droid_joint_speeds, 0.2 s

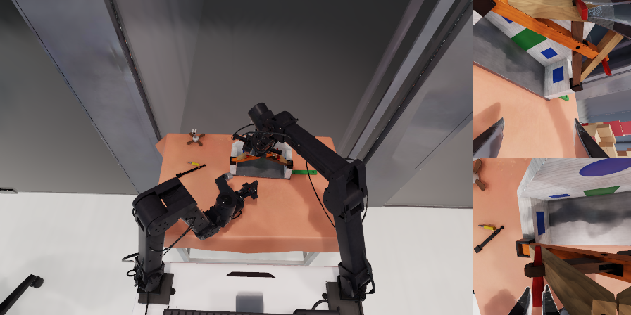R joints 36 121 113 -57 -8 46, 407 8 174, 22 33 -92, -13 -92 -36, 8. L joints -50 107 28 63 -17 -63, 312 0 101, 80 -52 -30, -5 -56 83, 59. Camera -172 36 991, 57 2 -82, 3 -100 0

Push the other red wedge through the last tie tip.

[0.00, 0.01, 0.03, -0.04, -0.02, 0.00, 1.00, 0.00, 0.00, 0.00, 0.00, 0.00, 0.00, 0.27]
